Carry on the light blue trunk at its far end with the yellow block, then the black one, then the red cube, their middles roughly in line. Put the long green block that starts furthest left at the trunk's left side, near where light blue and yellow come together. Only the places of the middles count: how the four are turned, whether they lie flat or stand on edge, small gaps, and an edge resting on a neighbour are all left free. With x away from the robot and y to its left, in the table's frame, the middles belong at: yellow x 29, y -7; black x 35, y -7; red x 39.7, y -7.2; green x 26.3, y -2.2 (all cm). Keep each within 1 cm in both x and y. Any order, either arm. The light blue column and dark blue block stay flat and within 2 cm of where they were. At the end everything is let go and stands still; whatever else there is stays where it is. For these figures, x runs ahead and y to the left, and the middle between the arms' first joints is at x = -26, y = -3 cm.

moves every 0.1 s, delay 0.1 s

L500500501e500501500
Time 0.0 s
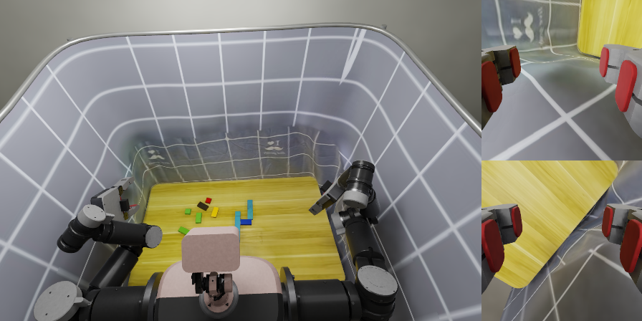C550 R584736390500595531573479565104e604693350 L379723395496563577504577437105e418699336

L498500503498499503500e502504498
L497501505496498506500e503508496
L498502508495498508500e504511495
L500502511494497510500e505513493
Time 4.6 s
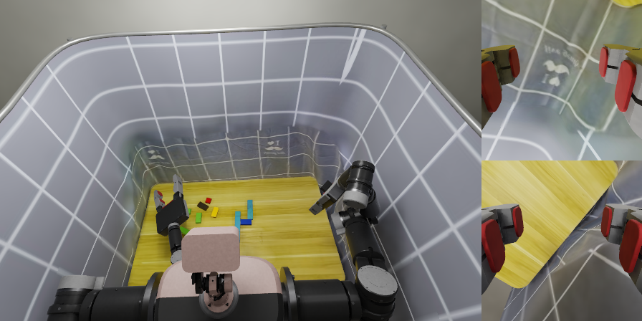C550 R584736390500595531573479565104e604693350 L405751423468521592419544462106e427736269

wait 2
L500499501e500500500
L500497504501502501500e498502500
L500495507503504502500e494504499
L500493510504506502500e491506499
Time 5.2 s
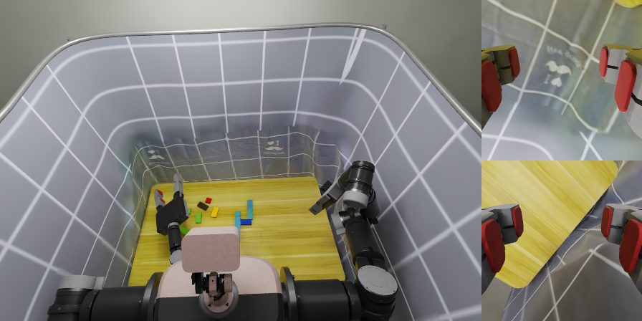C550 R584736390500595531573479565104e604693350 L405750425470519593418544464106e427736269

L501493511503508503500e489507499
L501493510503509505500e487508499
L503496509502511506500e485508498
L504501506501512507500e484508498
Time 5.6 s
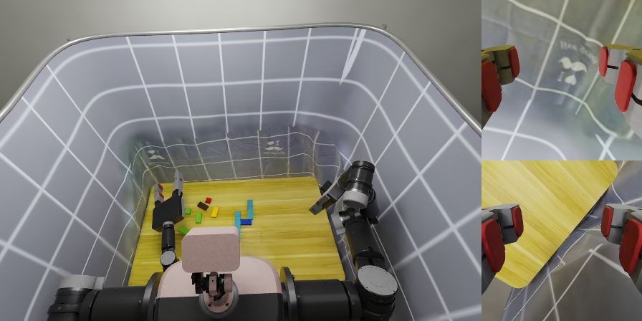C550 R584736390500595531573479565104e604693350 L407746429481513597411540478106e422739269

L504505503500512506500e483508498
L504513499497512508500e483507498
L503518495496512508500e481508497
L500525491494511509500e481507497
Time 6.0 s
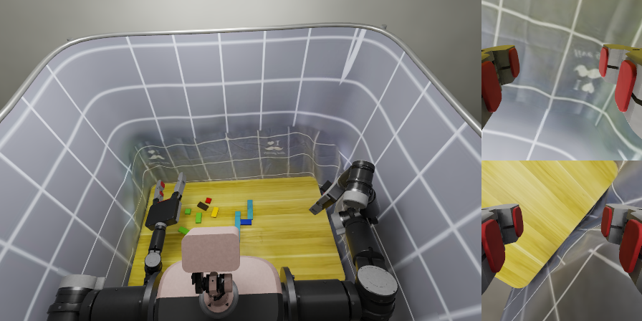C550 R584736390500595531573479565104e604693350 L410750430499514599405531495106e415743268

L499527488493510507500e483506498
L496529486492509507500e484505498
L495527486493507506500e486504498
L493523487494505505500e488503498
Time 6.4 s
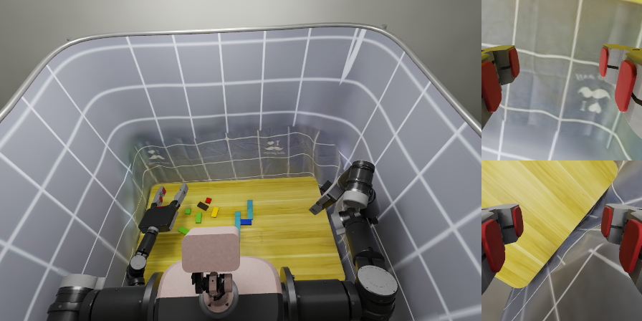C550 R584736390500595531573479565104e604693350 L410761425512525596403521507106e408745267

L495519489494504504500e491502499
L496511494497502502500e495501500
L497503498e498500500
hold
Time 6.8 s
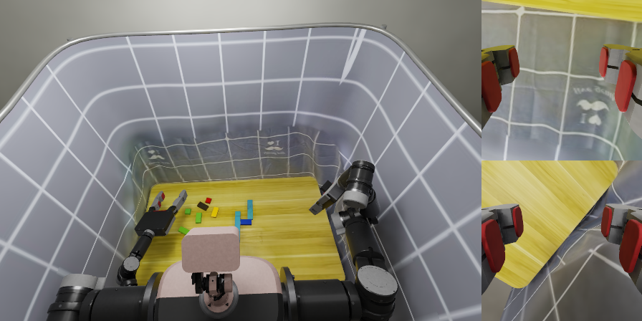C550 R584736390500595531573479565104e604693350 L409767422515531594402517510106e404746266

hold
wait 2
L502500500499501501500e502500502
L508500500499503503500e503500505
L514499500499505505500e505500507
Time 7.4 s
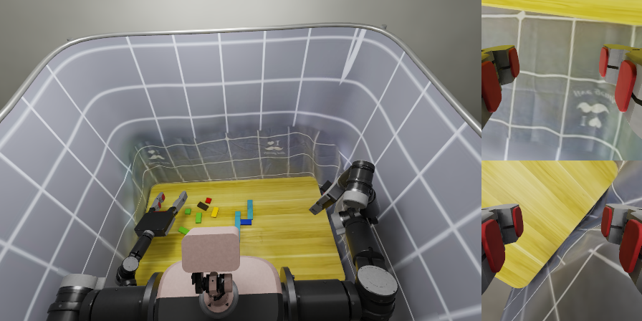C550 R584736390500595531573479565104e604693350 L409768421516533593402516511106e405746267

L519499498498508507500e507499510
L520501496496509509500e509499514
L519504494495509510500e510498516
L516508490494509511500e512497516
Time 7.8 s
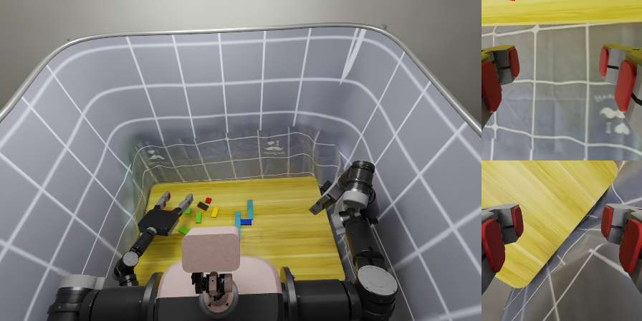C550 R584736390500595531573479565104e604693350 L418769420523540589403506523106e408746272

L512512486492509511500e512496518
L507516482490509511500e512496519
L502518478489507510500e513495519
L498518474488506509500e513494517
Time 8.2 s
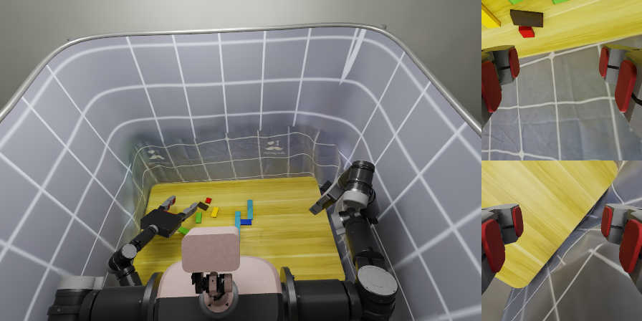C550 R584736390500595531573479565104e604693350 L423775414527554580407495535106e412744278

L496518470488505507500e512493517
L495516469488503505500e511493514
L496514468488502504500e510493514
L496510470489502502500e509493513
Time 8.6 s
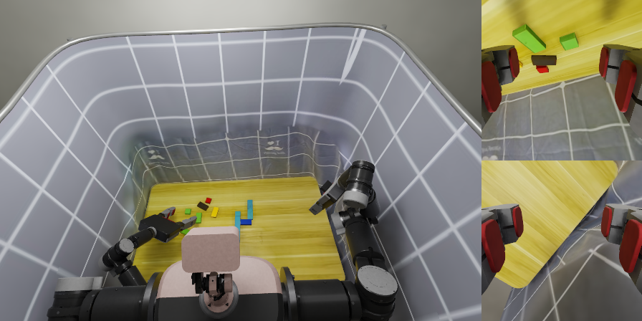C550 R584736390500595531573479565104e604693350 L421784399526572564410493544106e417741286

L498508474491501501500e507494511
L499505481493500501500e505496507
L500503488496500500500e503498505
L500500497e501499502
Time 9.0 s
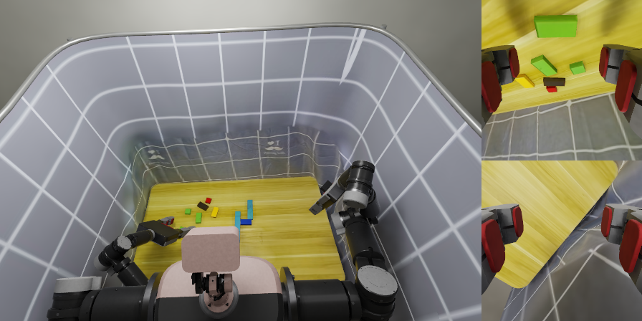C550 R584736390500595531573479565104e604693350 L421788389525580554411497546106e420739289

hold
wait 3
L500506500e500501496
L502521500e500502486
L505533497e501502478
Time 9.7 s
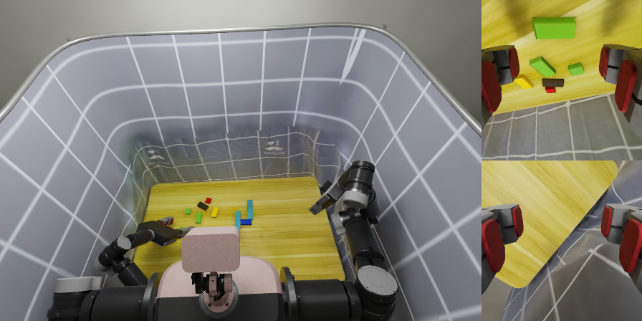C550 R584736390500595531573479565104e604693350 L420790389525580554411497545106e420739288

L505529495e501501481
L503514496e500500492
L500503499
hold
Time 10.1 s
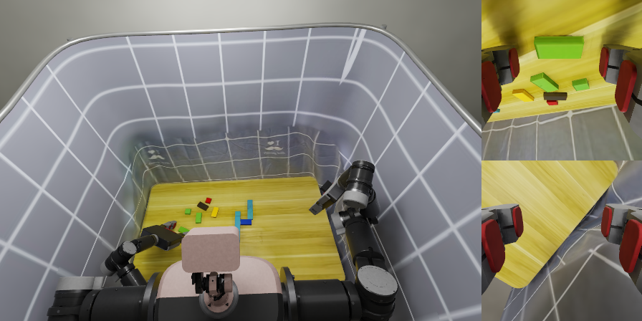C550 R584736390500595531573479565104e604693350 L421798388525580554411497545106e420740282

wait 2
L501500500500500500460
L500500500500500500460
L500500500500500500489e486508500
L500499500500500500488e483510499
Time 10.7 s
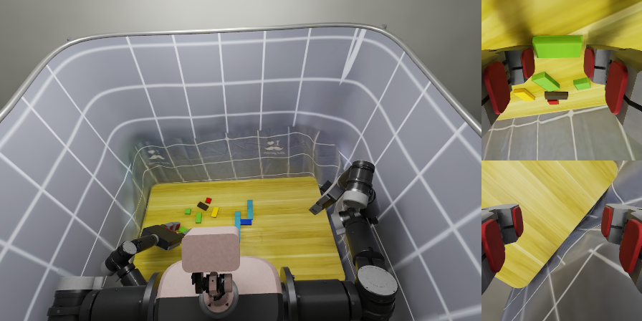C550 R584736390500595531573479565104e604693350 L422798388525580554411498545067e420740282

hold
L501500500500500500506
hold
Le485508500
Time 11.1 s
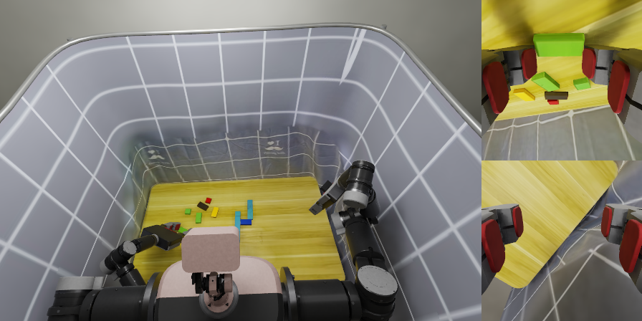C550 R584736390500595531573479565104e604693350 L422798388525580554411497546056e417742282

L500494500e485508504
L499488499
L500485500
L500485501
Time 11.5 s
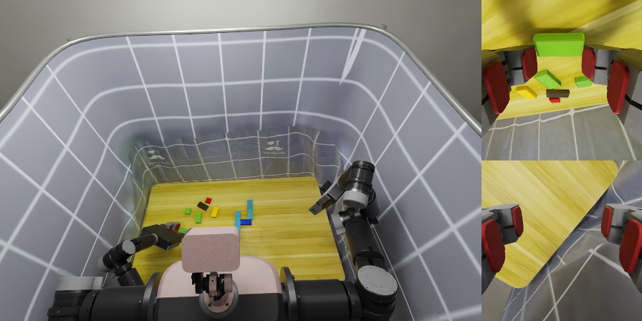C550 R584736390500595531573479565104e604693350 L422796387526580554411498546055e414743283

L500486501
L500491501e490504508
L500496501e490504504
hold
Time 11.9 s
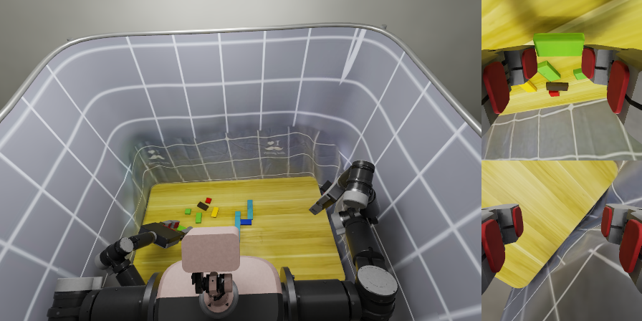C550 R584736390500595531573479565104e604693350 L422791387525580554411498546055e413743286

hold
hold
hold
hold
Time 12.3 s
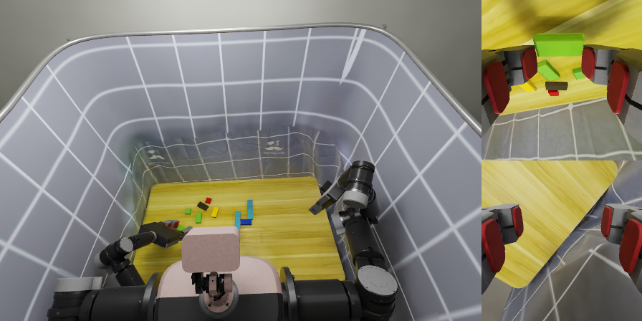C550 R584736390500595531573479565104e604693350 L422791388525580554411497546055e412744287

hold
hold
L502502502499501500500e500499504
L508504509498503499500e502497514
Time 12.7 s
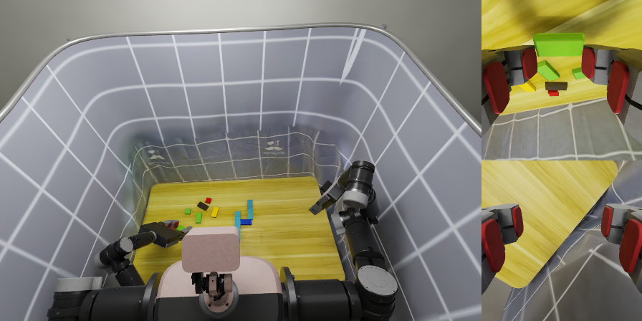C550 R584736390500595531573479565104e604693350 L422791388525581553411498546055e412744288

L516506519498507499500e503494525
L525505525498511498500e504490535
L534501527498514497500e505485540
L541496525498516497500e506481542
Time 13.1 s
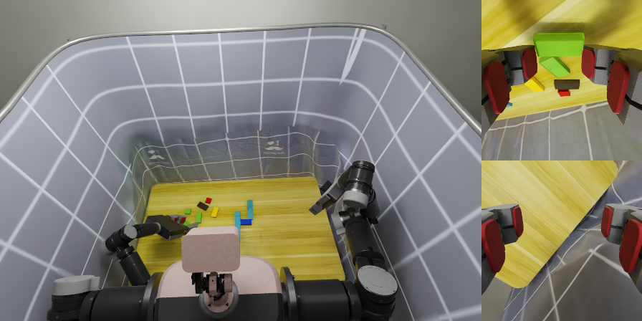C550 R584736390500595531573479565104e604693350 L430794396534582547418501557055e413740299

L544491521499518498500e505478540
L543487516500517499500e505478534
L534487510501514499500e504481525
L521490505501509499500e502488515
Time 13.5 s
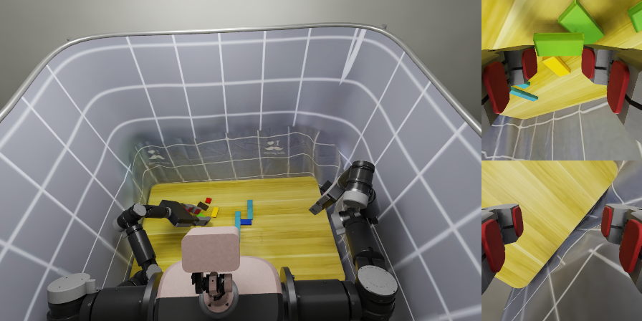C550 R584736390500595531573479565104e604693350 L446791403545582536433504574055e414733313

L508496502500503500500e500495507
L502499501
hold
hold
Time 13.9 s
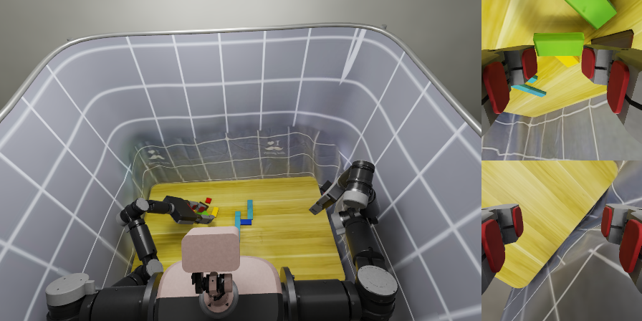C550 R584736390500595531573479565104e604693350 L451789405548581533439504579055e415730317

hold
L501501503500501499500e499499502
L505504508501503499500e500495506
L511507514501505498500e501491509
L521509516502507497500e501487513
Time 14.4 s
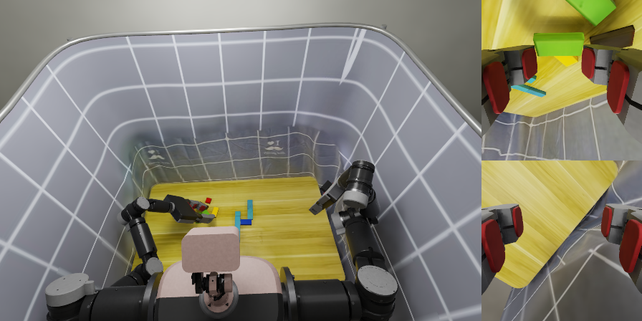C550 R584736390500595531573479565104e604693350 L453790407550580533441504581055e415728318

L531507516503510496500e502485514
L540504513504512495500e501483515
L546498510506513495500e502483513
L546493505506512495500e502485511
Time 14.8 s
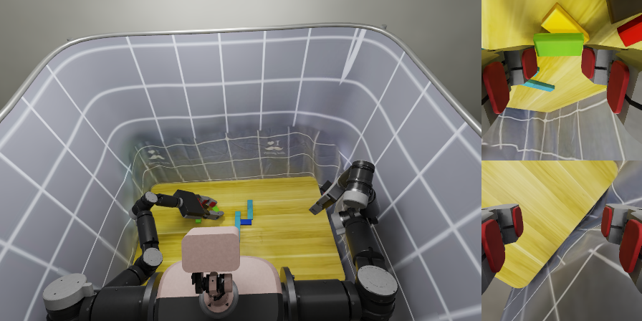C550 R584736390500595531573479565104e604693350 L464793413557576529452502588055e415723324

L539490502505510496500e501488508
L525493501504506497500e500493505
L510497501502502499500e500497502
hold
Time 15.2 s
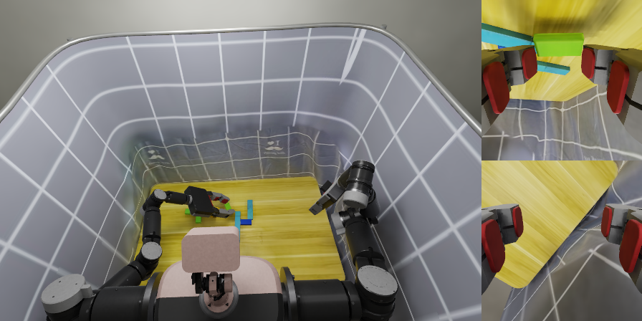C550 R584736390500595531573479565104e604693350 L480790415565571526466497594055e415718327

hold
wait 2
L500509500e496502501
L499526498e491507500
L499529496e490508499
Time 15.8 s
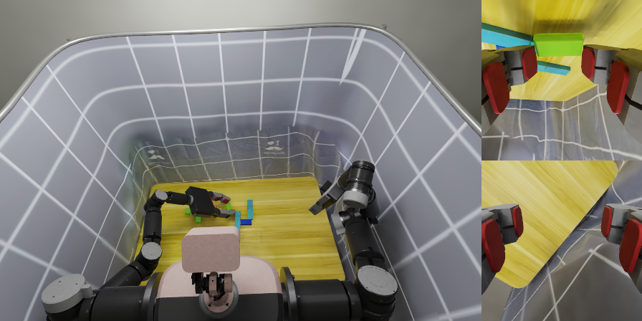C550 R584736390500595531573479565104e604693350 L481793415566571527466496594055e415718327

L499515497e494504500
L499504499
hold
hold
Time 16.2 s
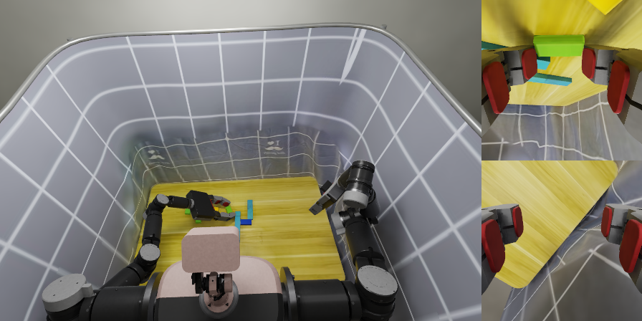C550 R584736390500595531573479565104e604693350 L481798415566571526466497594055e413720327

hold
L500500500500501500521
L500500500500500500521
L500500500500500500508
hold
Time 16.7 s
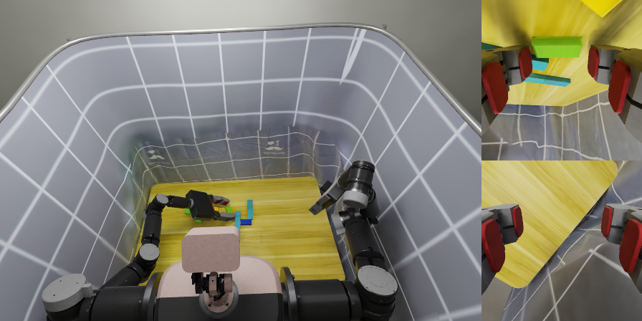C550 R584736390500595531573479565104e604693350 L480798415566571527465497594075e413720327

L500494500
L500488500
L500485500
L500485501
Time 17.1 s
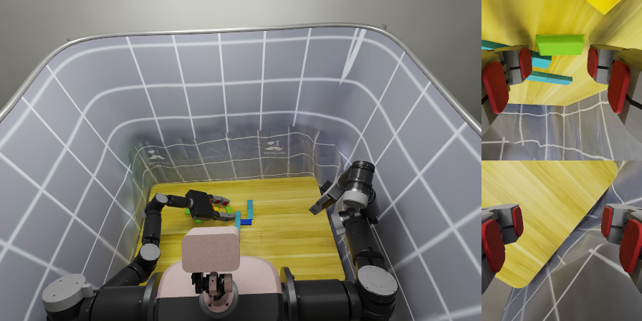C550 R584736390500595531573479565104e604693350 L480797414566571526466497594075e413720327

L501486501e499501501
L500490500e497503500
L498497500
hold
